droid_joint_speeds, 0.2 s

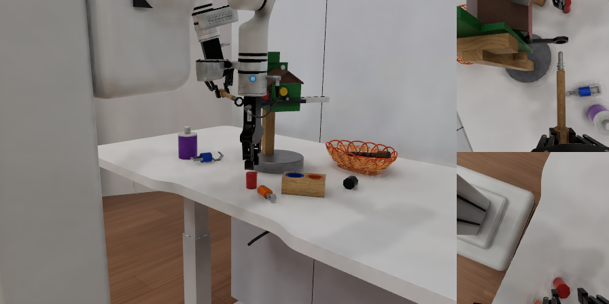R joints 64 106 -144 -81 -117 -79 -216, 269 -51 59, 1 0 -100, 90 43 1, 32. L joints -46 -95 97 87 131 100 -99, 410 183 176, 23 -10 -97, -85 47 -25, 20. Camera -362 -607 282, 69 68 -24, 70 -71 0

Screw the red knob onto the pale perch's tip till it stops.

[0.00, 0.02, -0.01, 0.01, -0.01, 0.00, 0.01, 0.48, 0.00, 0.00, 0.00, 0.00, 0.00, 0.00, 0.00, 1.00]
